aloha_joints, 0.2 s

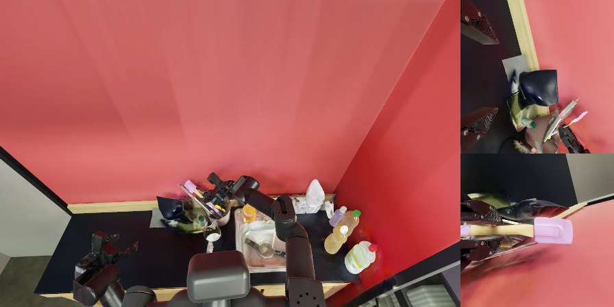R joints -81 -12 97 -53 -70 21 30, 601 118 198, 20 73 -65, 94 -34 -9, 21. L joints 5 7 48 -130 -32 47 -91, 364 455 245, 75 -27 -60, -34 -94 -1, 103. Camera -65 -53 1286, 68 0 -73, -3 -100 -3
[0.082, 0.128, 0.840, -2.268, -0.555, 0.824, -1.582, 1.00, -1.413, -0.205, 1.693, -0.933, -1.220, 0.362, 0.523, 0.21]

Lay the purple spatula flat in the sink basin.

[0.082, 0.128, 0.840, -2.268, -0.555, 0.824, -1.582, 1.00, -1.458, -0.244, 1.660, -1.035, -1.244, 0.369, 0.477, 0.00]
